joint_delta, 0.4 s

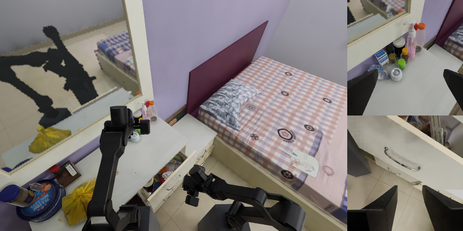R joints 47 73 17 -1 -1 -27, 172 -39 -5, 35 41 -84, 92 -31 23, 32. L joints 0 71 75 -44 -1 0, 358 233 289, 77 1 -64, 1 -100 0, 86. Camera -97 46 885, 64 -1 -77, -2 -100 0

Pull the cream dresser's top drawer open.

R487571597437498540501
